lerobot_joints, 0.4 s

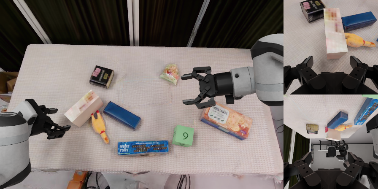R joints -13 7 -1 -135 63 100 -7, 461 -149 226, -2 91 -41, -100 -2 1, 85. L joints -25 -8 45 -163 -74 152 87, 369 307 98, 39 -44 -81, -70 -71 5, 85. Camera 180 2 852, 38 -1 -93, 4 -100 2
{"right_j1.pos": -13.1, "right_j2.pos": 6.7, "right_j3.pos": -0.6, "right_j4.pos": -134.5, "right_j5.pos": 63.3, "right_j6.pos": 100.0, "right_j7.pos": -6.8, "right_grip.pos": 100, "left_j1.pos": -25.2, "left_j2.pos": -8.4, "left_j3.pos": 44.7, "left_j4.pos": -163.1, "left_j5.pos": -74.2, "left_j6.pos": 151.7, "left_j7.pos": 87.3, "left_grip.pos": 100}

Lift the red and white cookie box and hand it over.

{"right_j1.pos": -14.5, "right_j2.pos": 5.5, "right_j3.pos": -1.1, "right_j4.pos": -137.2, "right_j5.pos": 62.0, "right_j6.pos": 100.4, "right_j7.pos": -8.5, "right_grip.pos": 100, "left_j1.pos": -25.2, "left_j2.pos": -10.2, "left_j3.pos": 44.0, "left_j4.pos": -165.4, "left_j5.pos": -76.0, "left_j6.pos": 156.2, "left_j7.pos": 90.6, "left_grip.pos": 100}
